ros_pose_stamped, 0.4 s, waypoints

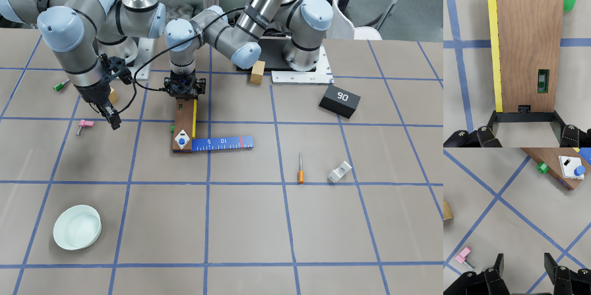R 420 -286 152, 0 0 -100, 76 65 0, 59. L 218 -84 22, -14 0 -99, 0 -100 0, 70. Camera 891 -2 803, -51 5 -86, 1 100 5
right_pose: {position: {x: 0.4195, y: -0.2857, z: 0.1523}, orientation: {x: -0.420, y: -0.908, z: 0.000, w: 0.002}}
right_gripper: {position: 0.0592}
left_pose: {position: {x: 0.2178, y: -0.0843, z: 0.0224}, orientation: {x: -0.998, y: 0.001, z: 0.068, w: 0.002}}
left_gripper: {position: 0.0704}

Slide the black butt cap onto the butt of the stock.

right_pose: {position: {x: 0.4197, y: -0.2857, z: 0.1523}, orientation: {x: -0.420, y: -0.908, z: 0.000, w: 0.002}}
right_gripper: {position: 0.0594}
left_pose: {position: {x: 0.2205, y: -0.0846, z: 0.0262}, orientation: {x: -0.998, y: 0.001, z: 0.065, w: 0.001}}
left_gripper: {position: 0.0872}
